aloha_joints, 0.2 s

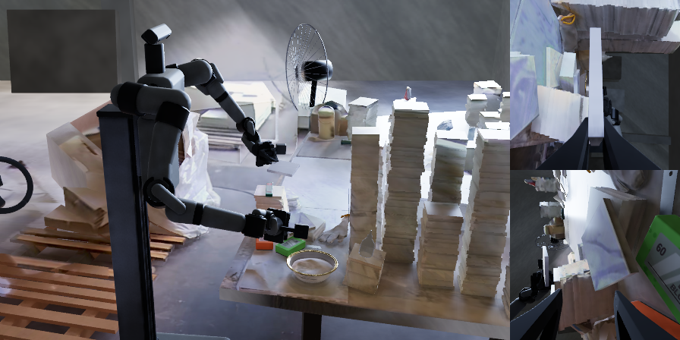R joints 5 35 -6 -95 94 62 -12, 416 -93 95, 32 90 -29, -10 -28 -96, 41. L joints -13 84 -48 -84 115 33 -67, 347 334 153, 62 -77 -13, 6 -11 99, 10. Camera 504 -1749 881, -11 93 -34, 99 11 0
[-0.226, 1.458, -0.834, -1.463, 2.005, 0.581, -1.166, 0.12, 0.089, 0.605, -0.101, -1.663, 1.638, 1.088, -0.211, 0.46]

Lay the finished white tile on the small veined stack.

[-0.161, 1.295, -0.759, -1.294, 1.889, 0.614, -1.219, 0.00, 0.087, 0.595, -0.107, -1.646, 1.605, 1.080, -0.233, 0.47]
